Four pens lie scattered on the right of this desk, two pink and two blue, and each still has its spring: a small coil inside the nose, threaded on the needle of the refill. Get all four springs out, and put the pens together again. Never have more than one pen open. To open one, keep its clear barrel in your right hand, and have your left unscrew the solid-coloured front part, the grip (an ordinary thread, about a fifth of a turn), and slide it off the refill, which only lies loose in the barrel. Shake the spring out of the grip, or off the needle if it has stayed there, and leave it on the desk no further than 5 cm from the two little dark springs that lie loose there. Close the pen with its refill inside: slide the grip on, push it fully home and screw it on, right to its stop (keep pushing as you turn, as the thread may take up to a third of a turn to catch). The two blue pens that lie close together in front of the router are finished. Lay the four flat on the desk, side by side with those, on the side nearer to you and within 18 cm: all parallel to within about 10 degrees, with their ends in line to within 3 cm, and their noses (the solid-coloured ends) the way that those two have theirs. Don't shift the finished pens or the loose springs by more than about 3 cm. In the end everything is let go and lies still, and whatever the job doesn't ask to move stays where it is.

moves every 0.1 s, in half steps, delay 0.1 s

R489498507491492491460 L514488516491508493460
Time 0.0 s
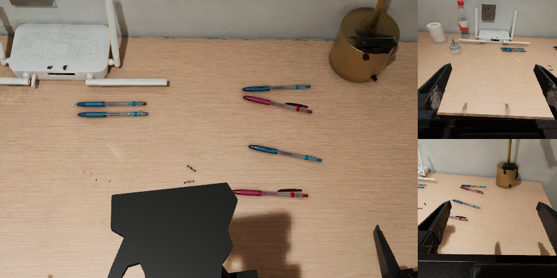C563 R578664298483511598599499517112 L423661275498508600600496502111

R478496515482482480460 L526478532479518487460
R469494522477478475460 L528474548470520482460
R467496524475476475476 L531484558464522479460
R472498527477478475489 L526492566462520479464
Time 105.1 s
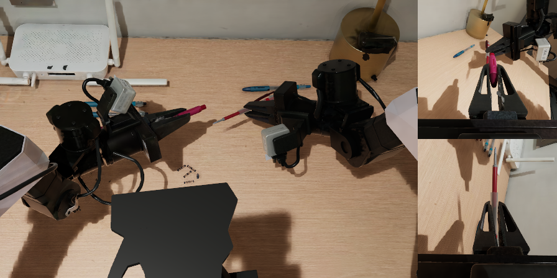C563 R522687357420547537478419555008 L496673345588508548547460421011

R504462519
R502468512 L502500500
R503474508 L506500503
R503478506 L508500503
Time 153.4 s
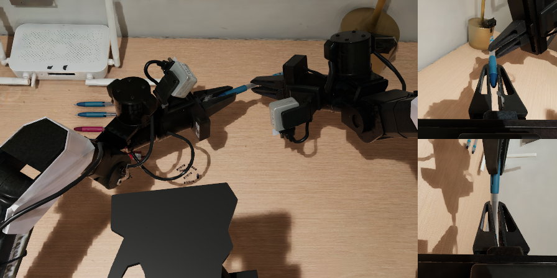C563 R524677361420546539480418554008 L516674356588508547547503412010

R495500495 L504500501583508545491
R495500495 L502502500583508545491
R497500496 L500500500583508545491
R497500496 L500500500583508543491
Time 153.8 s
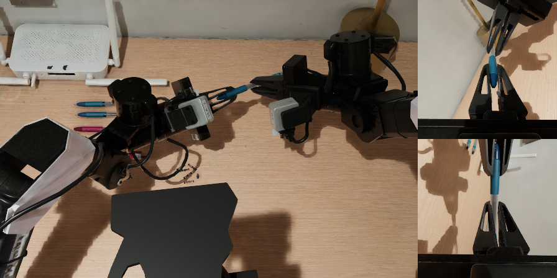C563 R523677361420546539480418554008 L516674356588509547529567432010

R497500496 L498500500583508543491
R497500496 L498500500583508545491
R496500498 L498500502583506545491
L494498499547504524491
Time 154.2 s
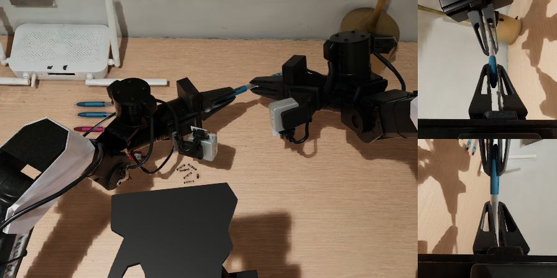C563 R523676361420546538480418554008 L516674356588509547499599484010

L492498499515500506491
L494498499
L496498501
L498498502
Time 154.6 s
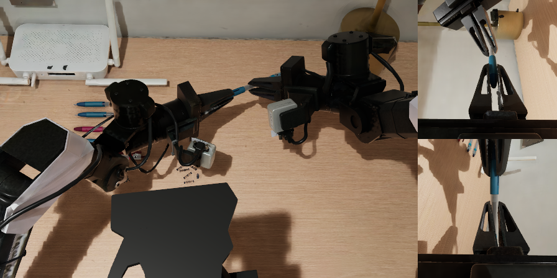C563 R522676360419546538479418554008 L515674355588508547496599489010

L498498502
L498498502
hold
hold
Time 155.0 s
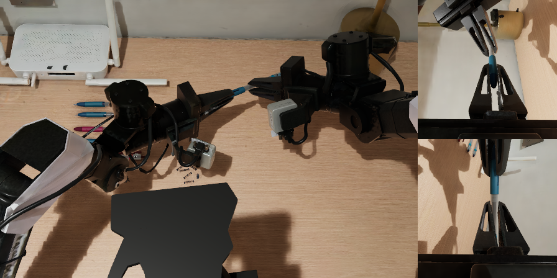C563 R522676360419546538479418554008 L515674355588508547496599490010

hold
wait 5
L500498500500500500521
L500498500500500500521
R504500502 L500500500498500500516
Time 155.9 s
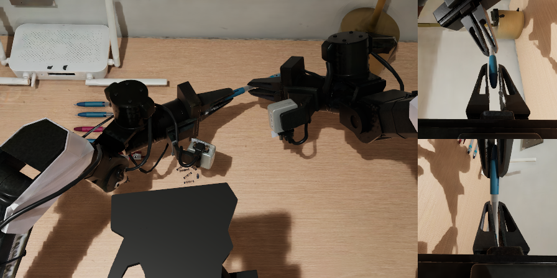C563 R522676359419545536479419555008 L515674355588508547496599491028

R507500507
R505500507
R503500504
R504500502
R504500502 L474500485
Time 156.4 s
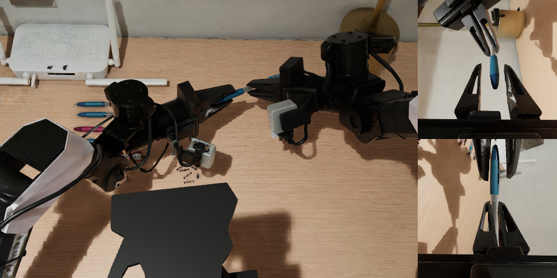C563 R522676359419545536479419554008 L515674355588508547496599490030

L447496471496500499500
L430490467487498492500
L423478470479496487500
L427478473479496487500
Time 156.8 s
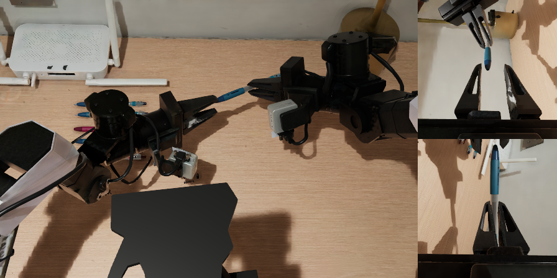C563 R522676360419545537479419554008 L505675349588510546500598480030

R483508494494504499493 L425478472479494487500
R465514488486506496493 L423478472480492485500
R450516478484504496493 L427480475481492488500
R439520474484504496493 L428480477481492488500
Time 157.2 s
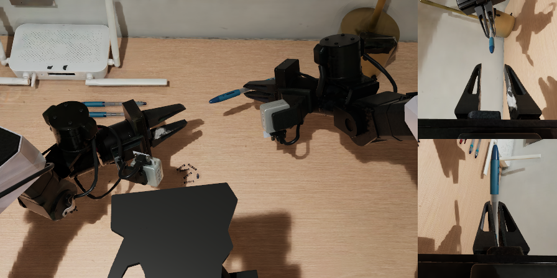C563 R518679358422550538480423561008 L492672343588509547509593465030

R429522475486504496493 L429480475481490488500
R423526470484502496493 L427480475481490488500
R446516479490500499493 L450484484489492493500
R446516479490500499493 L449484486489492493500
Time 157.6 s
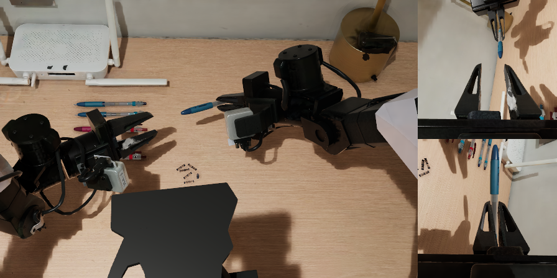C563 R507683354424555535481430568008 L481670338586509550518587454030

R438520478488504497493 L444484481483492488500
R421524470486502496493 L434482478481490488500
R444518477490500497493 L451486486491490493500
R446518479490502497493 L455486486491490493500
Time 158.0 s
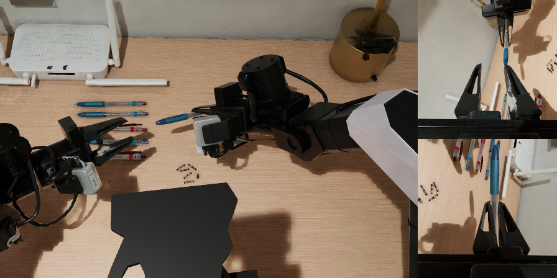C563 R496687350427560533481436574008 L472668335584509553527579445030

R440522478486506496493 L454488482483490488500
R423524470486504498493 L446486481479490487500
R448520477490500497493 L461488489491492493500
R450520480488502497493 L461486489489490493500
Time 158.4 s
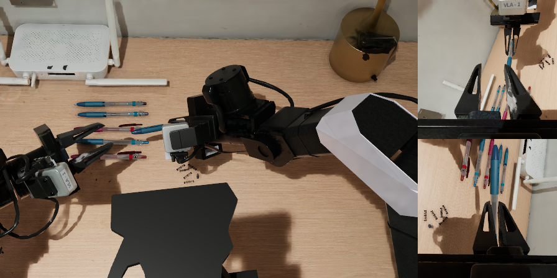C563 R486692346430565531483443580008 L464666332582509557535570438030

R442524481484506496493 L456488482479488487500
R437520476486504496493 L458488483481490488500
R439528472483504494493 L456486484480488485500
R439528476481508494493 L452488484472484482500
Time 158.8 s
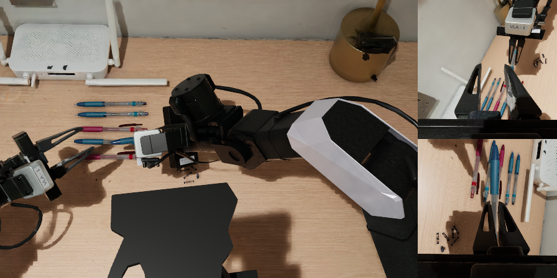C563 R477696343435571528486453587008 L457665329579510560545556431030

R436524478478508495493 L452488482470482482500
R441528474477508493493 L454486482472482482500
R450524482479508493493 L460486485472482482500
R454522482479508493493 L464486485472482482500
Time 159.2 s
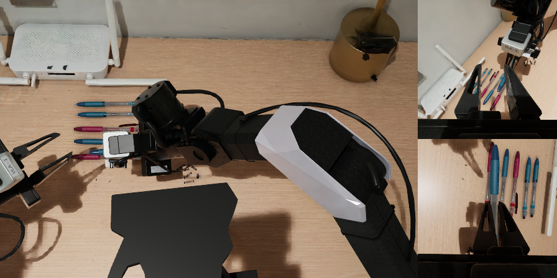C563 R468702339440577521491468594008 L450664326574515566560532426030

R462520485479510493493 L469486488472482482500
R465518488479510493493 L471488488472482482500
R469516488479508491493 L475488491472484482500
R471514488477508491493 L475486493472482482500
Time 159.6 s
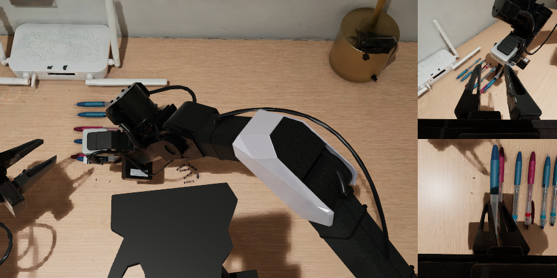C563 R463706337447584513498483598008 L445664323569521569570506429030

R475514491487504494493 L477486493472482482500
R477512491494500497493 L481486494474482483500
R483524490 L484488496478486485500
R483530490 L490490497481490490500
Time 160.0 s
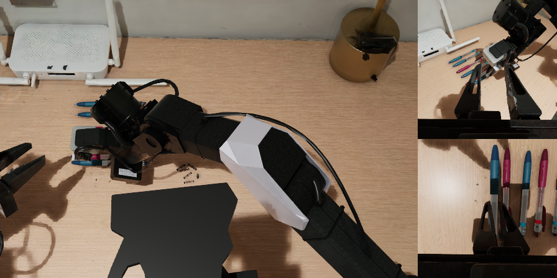C563 R459709337450586509500489599008 L441663322564527572577482438030

R487534490 L492492497485490492500
R491530491 L492492497491492493500
R493518491498498500514 L492494497483490488500
R495508491500498500512 L488496497472486484500
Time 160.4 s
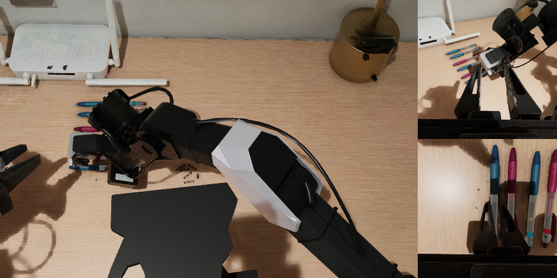C563 R458714336450586509500490599010 L440663322562532572578469446030

R495502493500498500509 L488494497470484482500
R495500491 L488490497472484482500
R497500494 L489492495472484482500
R495498493 L486492496470482482500
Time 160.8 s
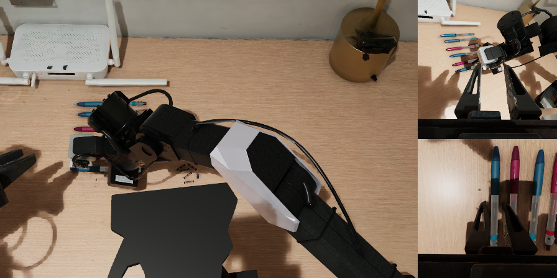C563 R458714336450586509499489599019 L438663321559540570577448465030

R497500496 L486492496470482482500
R499500496 L486492496472484482500
L490494499485490492500
L494496501
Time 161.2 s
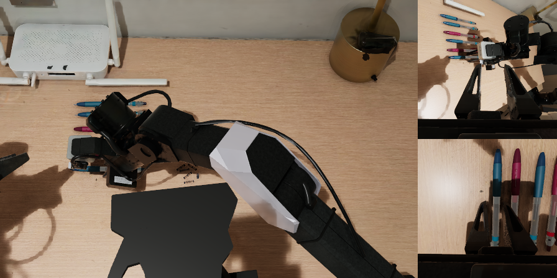C563 R457714336450586509499489599019 L436662320557547568574434483030

hold
hold
hold
R510476499500500500536
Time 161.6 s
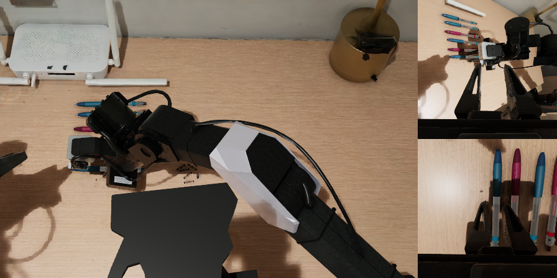C563 R457714336450586509499489599019 L436662320556547568574435483030

R521452497500500500536
R549422498500500500523
R571410497502502502505
R589412497
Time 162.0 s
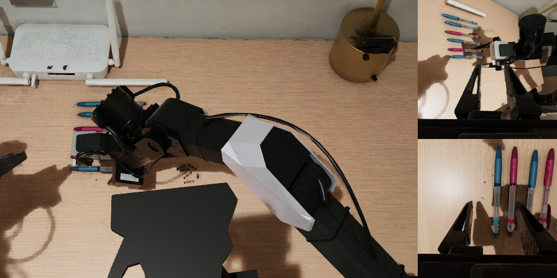C563 R465703334450586508499490599054 L436662320556547568574435484030

R597418496
R599424494
R597424494
R596428494
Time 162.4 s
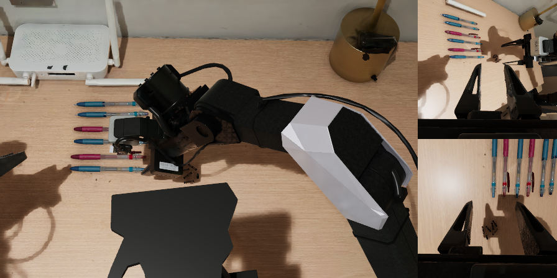C563 R482688332450586509499489599054 L436662320556547568574435484030

R592432493
R577446496
R561456498
R544470500
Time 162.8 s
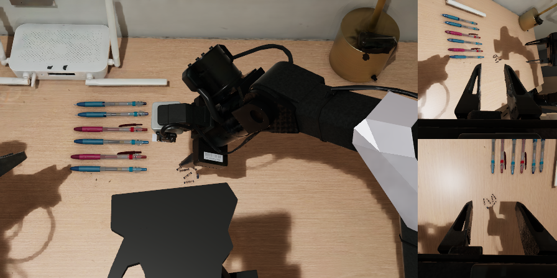C563 R497676331450586509499489599054 L436662320556547568574435484030

R534480500
R530482500
R528482500
R520486501
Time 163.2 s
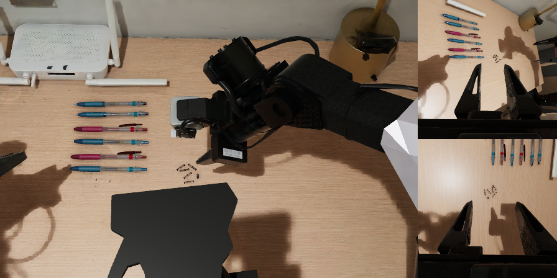C563 R502672330450586509499489599054 L436662320556547568574435484030

R510494501
hold
hold
hold
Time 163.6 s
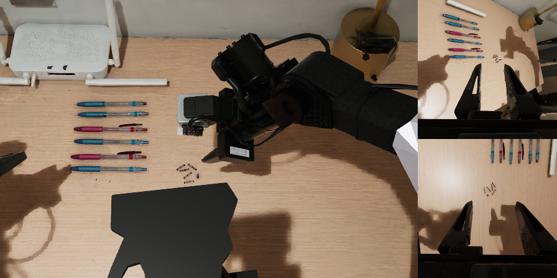C563 R503671330450586510500489599054 L436662320556547568574435484030

hold
hold
hold
hold
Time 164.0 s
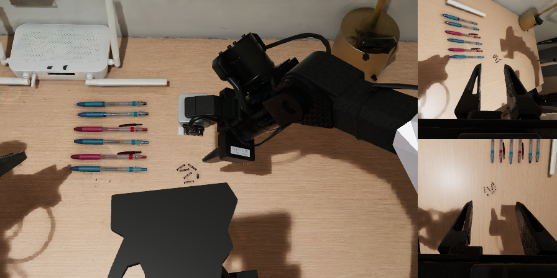C563 R504671331450586509500489599054 L436662320556547568574435484030

hold
hold
hold
hold
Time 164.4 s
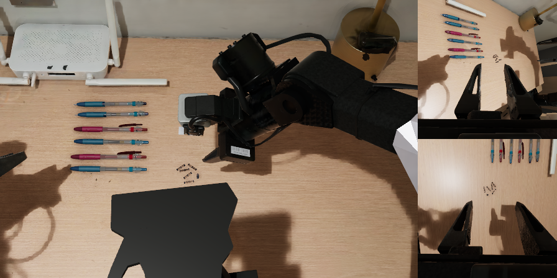C563 R504671331450586509500489599054 L436662320556547568574435484030

hold
hold
hold
hold
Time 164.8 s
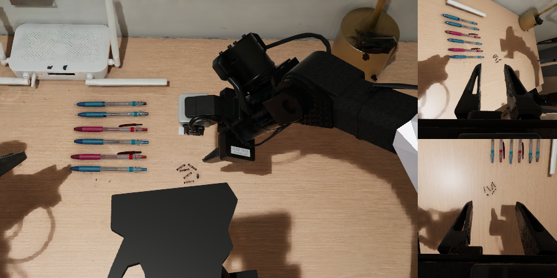C563 R504671331450586509500489599054 L436662320556547568574435484030

done
